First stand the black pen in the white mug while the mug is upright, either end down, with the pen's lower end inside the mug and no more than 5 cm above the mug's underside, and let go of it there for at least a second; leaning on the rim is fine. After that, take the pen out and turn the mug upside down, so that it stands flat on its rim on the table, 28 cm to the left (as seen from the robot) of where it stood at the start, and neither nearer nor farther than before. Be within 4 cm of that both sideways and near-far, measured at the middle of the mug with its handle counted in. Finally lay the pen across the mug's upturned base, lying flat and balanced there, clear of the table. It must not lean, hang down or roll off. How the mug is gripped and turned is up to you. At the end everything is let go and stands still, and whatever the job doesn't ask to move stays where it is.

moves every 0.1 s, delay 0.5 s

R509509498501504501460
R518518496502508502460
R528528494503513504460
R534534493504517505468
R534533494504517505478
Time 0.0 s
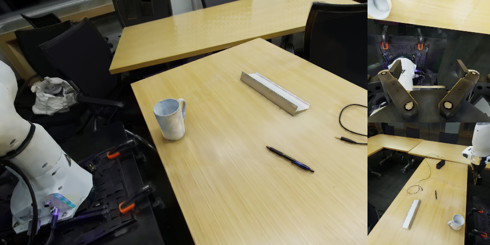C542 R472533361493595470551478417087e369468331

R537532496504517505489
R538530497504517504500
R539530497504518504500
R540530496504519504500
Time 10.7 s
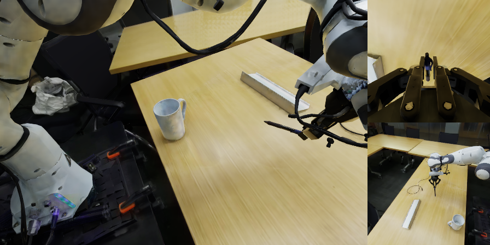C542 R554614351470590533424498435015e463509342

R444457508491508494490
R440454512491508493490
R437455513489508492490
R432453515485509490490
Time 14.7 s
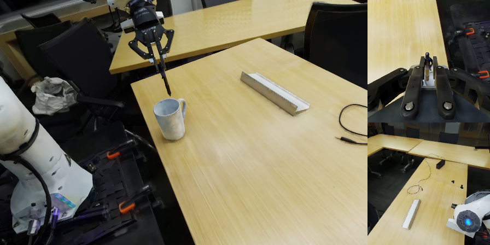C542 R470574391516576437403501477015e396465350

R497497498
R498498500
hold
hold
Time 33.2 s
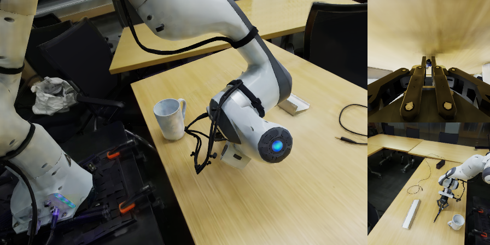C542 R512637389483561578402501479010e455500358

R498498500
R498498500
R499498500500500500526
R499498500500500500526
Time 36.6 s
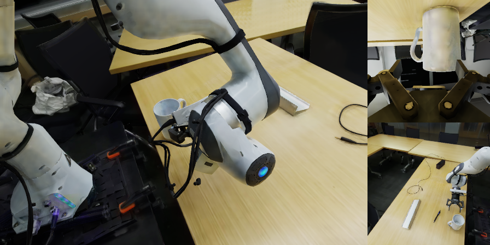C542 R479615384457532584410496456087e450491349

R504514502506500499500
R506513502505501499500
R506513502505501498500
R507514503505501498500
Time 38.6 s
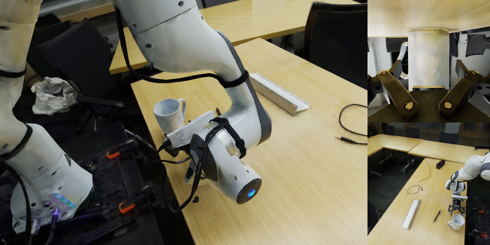C542 R470626387451521585413500450087e459503349

R499498500
R499498500
R499498500
R495500507
R490502514
R487503520
R485504522
R485505521
R486505519
R491503513
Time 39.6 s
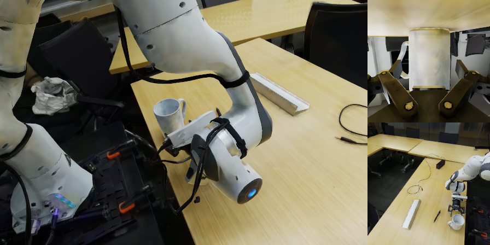C542 R470626387451520585413500450087e459503349

R492502511
R493501509
R493501509498501498500
R494502507
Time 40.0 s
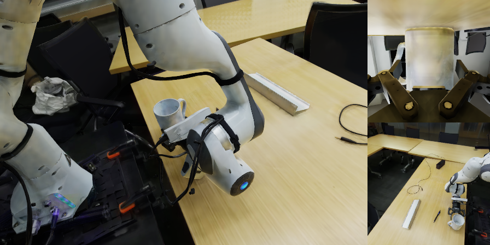C542 R467626393450518585414499450087e459503351

R494502508
R494502508498501498500
R494502509498501498500
R494502509498501498500
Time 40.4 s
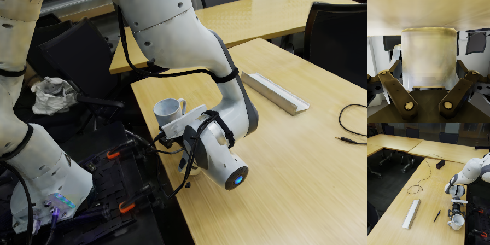C542 R464627397450518585414499449087e458503353

R495502507498500498500
R496502504498500498500
R497502502498501497500
R498502501498501498500
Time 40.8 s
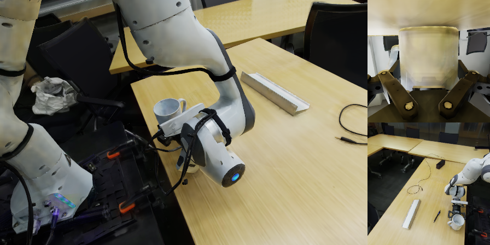C542 R463627399450518585414499450087e458502354

R498502501498501498500
R498501501
R498501501
R498500501
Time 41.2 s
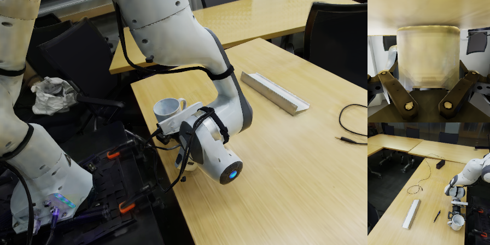C542 R462627401450518585414499450087e457502355

hold
hold
hold
R501501500500500500460
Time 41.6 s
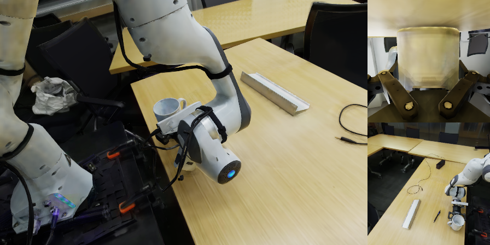C542 R462627401451520585413499450087e457501355

R501501500500500500460
R500501500500500500460
R500501500500500500460
R501501500500500500460
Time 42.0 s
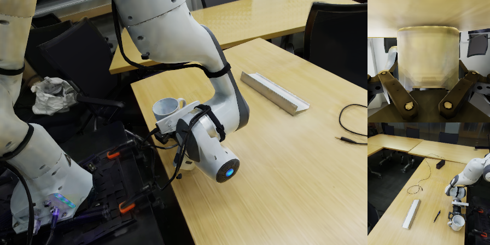C542 R461627401451520585413499450087e456500355

R500501500
R500501500
R500501500
R500501500
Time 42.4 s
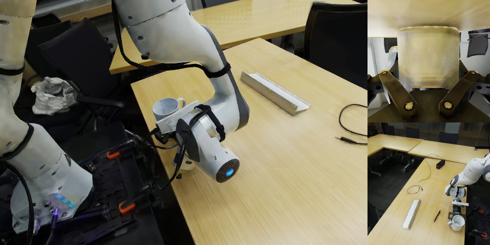C542 R462627401451520585413499450087e456500355

R501494500
R501488500
R501480500
R500473500
R500462500
R500455499
R499461498
R498470496
R497479496499499503490
R496486496499498503490
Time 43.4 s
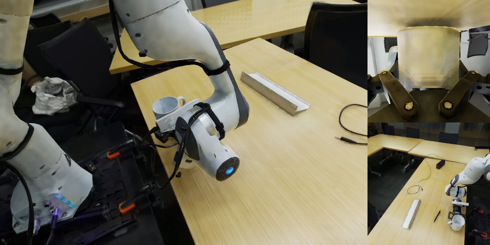C542 R462625402452521585413501451087e455498355

R496489496499498504490
R497489496499498504490
R499489497500499503490
R500489498
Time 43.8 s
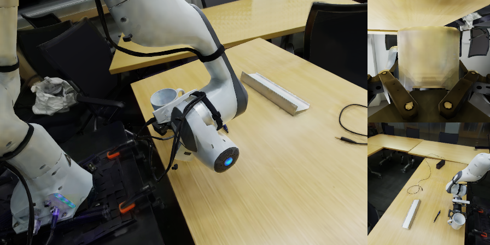C542 R463618402453521586413503451087e451493353

R500492499
R500496500
hold
hold
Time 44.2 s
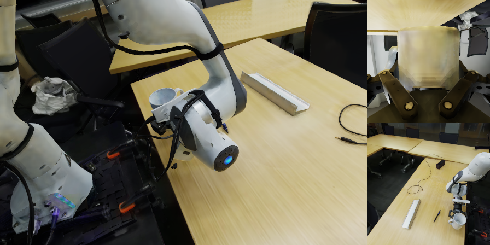C542 R462617402452522585413500450087e450492353

hold
hold
hold
hold
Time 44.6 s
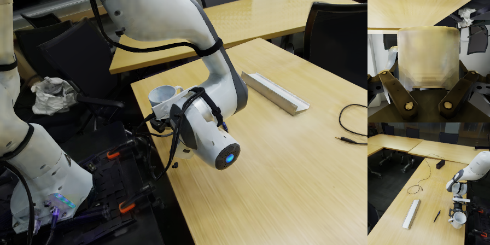C542 R462614401451520585413500450087e449491353

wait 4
R499501503502498496490
R497500506505495493490
R495498511508492487490
R494497515511489483490
R494496517512487480490
R494495518513486479490
R494495518514486478490
R494495517515486478490
R494495517515486478490
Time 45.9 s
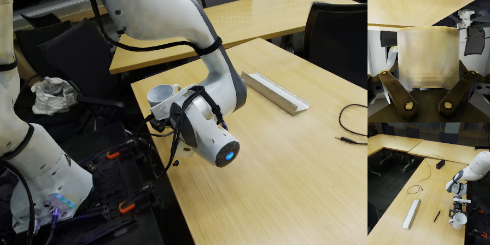C542 R461614403449520584415507447087e448491353

R494495517516486478490
R494495517516486478490
R494495517517486478490
R495496517517486478490
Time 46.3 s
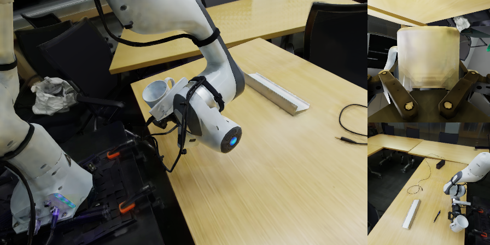C542 R458613409442519579426529439087e448491356

R495496517517486478490
R495497517518486479490
R495498518518486479490
R495499518519486480490
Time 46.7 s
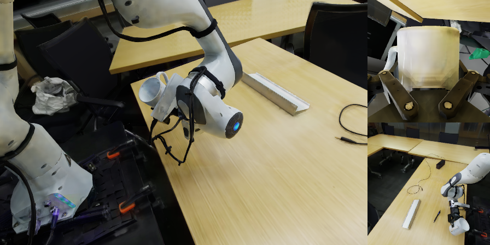C542 R456611414435519574443552437087e447491358

R495500518519486480490
R496501518520486481490
R496502518520486481490
R496503519521486482490
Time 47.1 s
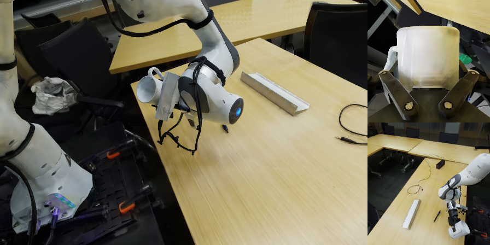C542 R453610419430519569460569440087e447491359

R496504519521486483490
R496506520522486484490
R497507520523486484490
R497507520523486485490
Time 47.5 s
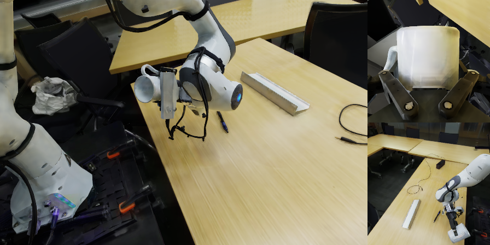C542 R451608425423520561484586452087e446491362

R497507520523487486490
R497507521524487487490
R497507521525486487490
R497507521525486488490
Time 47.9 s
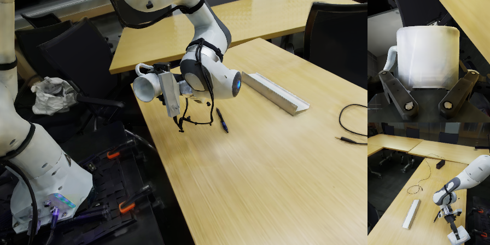C542 R448606429419520555501594467087e446491363

R497507521525486488490
R497506522526486489490
R497506522526486490490
R497505522527486491490
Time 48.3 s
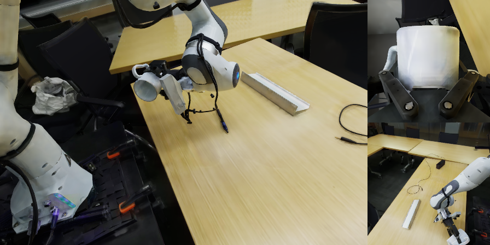C542 R446607434415521548517598488087e447494366

R496505522527486492490
R496505522527486493490
R496506522528486493490
R496506522528486494490
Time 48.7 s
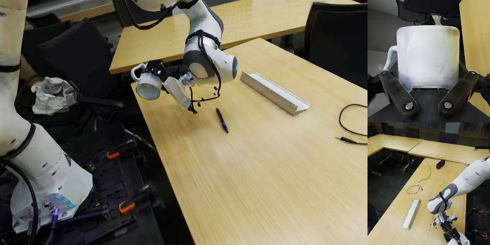C542 R444607440411521541529595513087e449497368

R496506522528486494490
R497506523529486495490
R497506523529486496490
R497506523529486497490
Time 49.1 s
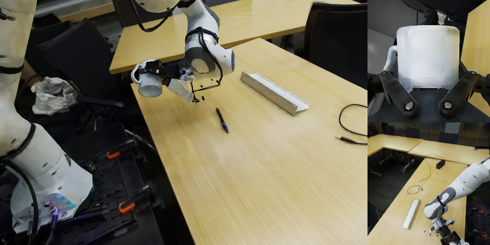C542 R442608446408521532534584542087e451501371

R496507524529486497490
R496507524529487498490
R496507524529487499490
R496507524530487499490
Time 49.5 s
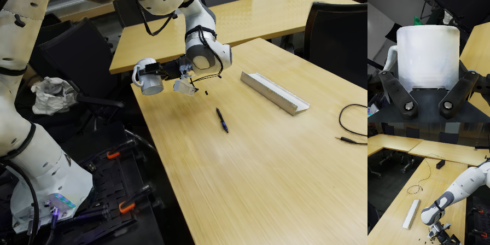C542 R439609451405520524531569565087e452506374

R497507524530487500490
R497508525530487501490
R497508525530487501490
R497512523527489502490
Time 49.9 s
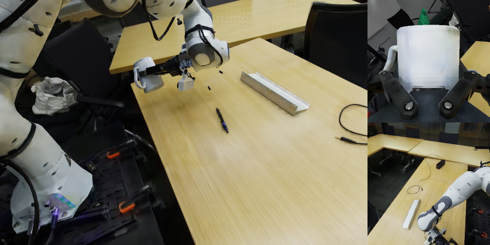C542 R437610456403520515523549584087e454512377

R498516521524490502490
R500513516517494502490
R502514513513496502490
R502513510510498502490
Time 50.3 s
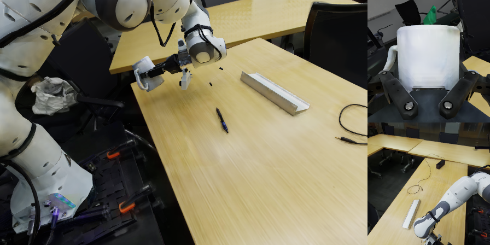C542 R435612461402519507512526596087e455520381

R503512508509499502490
R502510508508499502490
R501509507507499502490
R500509507506499502490
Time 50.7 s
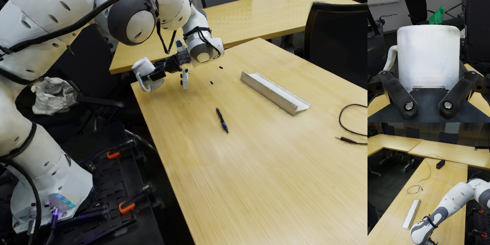C542 R433615465402518500502509600087e456527385

R500510507506499502490
R499509506506500502490
R500506506506500502490
R500504506506500502490
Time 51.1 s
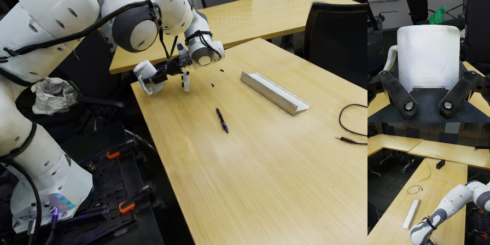C542 R434619465402518500501506600087e456532386

R500503506505500501490
R500503506505500501490
R500503506505500501490
R500503506505500501490
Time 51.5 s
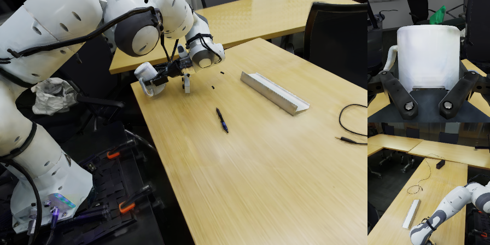C542 R434621466402518499500505600087e456534386

R499503505505500501490
R499503504503500501490
R500504503
R500504502
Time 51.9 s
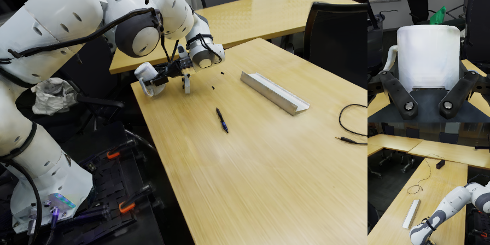C542 R434621466402517499500505600087e456535386

R500504501
R500504500
R500504500
R500504500
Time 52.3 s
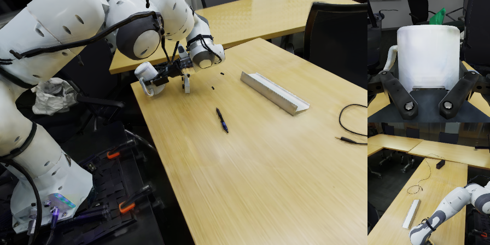C542 R434621467401516500500501600087e456536386

R500504500
R500504500
R500503500
R500503500
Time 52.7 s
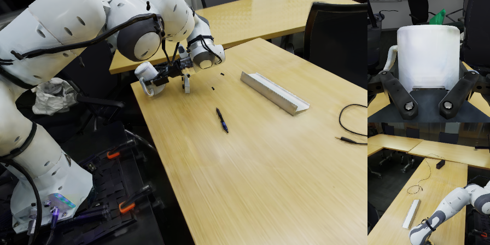C542 R434621467401516500500500600087e456537387

R500503500
R500503500500501499514
R500503500
R500503500
R499502499
R499500498
R499500498
R499500498
R499500498
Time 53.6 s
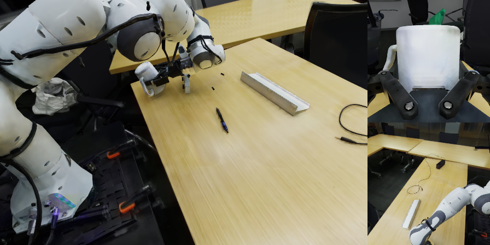C542 R434622467401516500500500600087e456537387

R499500498
R499500498
R499500498
R499500498
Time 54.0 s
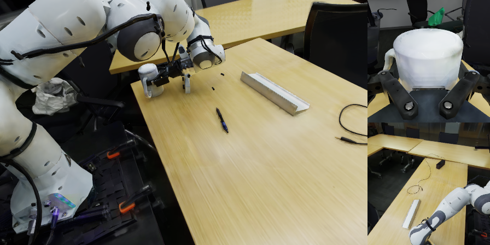C542 R434622468401517501501500600088e456537387

R499500498
R499500498
R499500498
R499500498
R504499498
R510499498
R520496498
R530494498
R539487497
R544480497499499502500
R543467497496501500500
R541456498494503498500
R533440498491506495500
R526426497489508492500
R520419493487510490460
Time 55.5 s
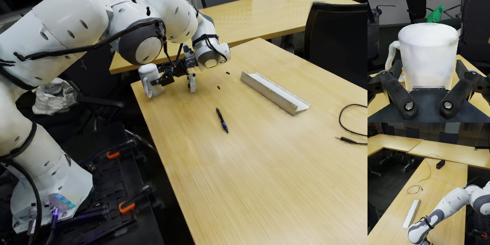C542 R440623468402519502502499600088e457539386

R515419488485512488460
R513433477484514487460
R512448468483516487468
R513466459482517487478
